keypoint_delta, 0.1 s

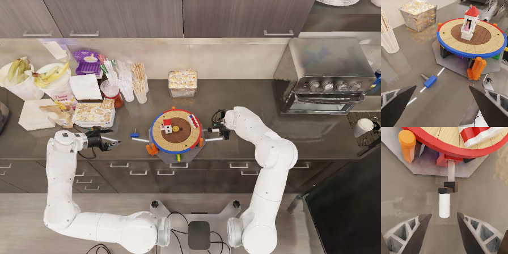R 149 1135 667, -24 92 31, -12 -34 93, 35. L -393 1060 582, 62 61 49, 61 1 -79, 77. Camera 1234, 0 86 51, 100 1 0

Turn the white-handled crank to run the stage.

R494510504500498506501501497 L500500500503500496497500503
